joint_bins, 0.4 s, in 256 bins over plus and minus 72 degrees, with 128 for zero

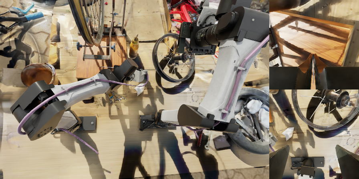R joints -12 87 114 -90 -5 -9, 275 -277 287, 48 0 -88, -2 -100 -1, 87. L joints -51 91 51 -12 -19 50, 297 -7 53, 62 -25 -74, -77 -2 -64, 3. Camera -6 0 712, 26 -13 -96, -3 -99 12

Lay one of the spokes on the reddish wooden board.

128 128 128 128 128 128 255 132 136 125 144 128 134 0
